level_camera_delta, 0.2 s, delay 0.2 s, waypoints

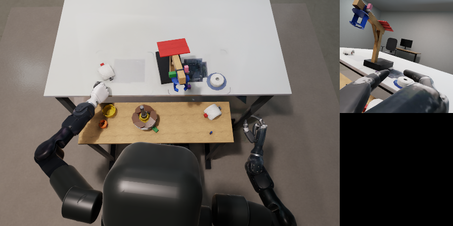R 355 939 354, -58 -15 80, 81 -22 54, 22, tips -1 91 168, 6 136 173, -6 102 117, -26 105 118, -44 107 116. L -376 1073 569, -41 58 70, 86 -1 51, 24, tips -6 82 181, -5 130 184, 9 98 122, 27 101 123, 45 104 119. Camera 1085, 0 93 37, 100 0 0

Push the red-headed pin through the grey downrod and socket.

R500500500500500500505t500501500i500499500r500500500l500500500 L498503504499499501506t500501500i500499500
